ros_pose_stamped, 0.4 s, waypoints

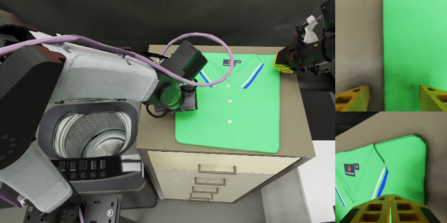R 404 -160 39, 31 53 -79, -14 -80 -59, 0. L 286 113 20, 39 -14 -91, 3 -99 17, 51. Camera -38 103 573, 47 6 -88, 5 -100 -4
right_pose: {position: {x: 0.4039, y: -0.1600, z: 0.0392}, orientation: {x: -0.939, y: 0.116, z: -0.130, w: 0.298}}
right_gripper: {position: 0.0000}
left_pose: {position: {x: 0.2864, y: 0.1132, z: 0.0200}, orientation: {x: 0.976, y: 0.031, z: 0.200, w: 0.080}}
left_gripper: {position: 0.0506}

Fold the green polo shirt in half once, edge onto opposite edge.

right_pose: {position: {x: 0.4073, y: -0.1615, z: 0.0356}, orientation: {x: -0.938, y: 0.121, z: -0.138, w: 0.293}}
left_pose: {position: {x: 0.2870, y: 0.1130, z: 0.0165}, orientation: {x: 0.977, y: 0.028, z: 0.196, w: 0.085}}
left_gripper: {position: 0.0000}
